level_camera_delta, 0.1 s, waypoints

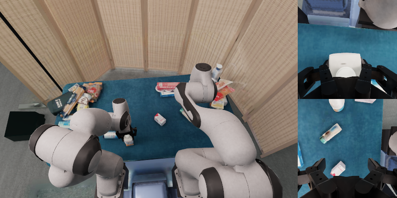R 236 890 512, 1 100 -3, 2 -3 -100, 85. L -151 1094 380, 6 94 -33, -98 1 -17, 49. Camera 1192, -1 84 53, 100 1 0

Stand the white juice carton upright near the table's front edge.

L503504499500501500460
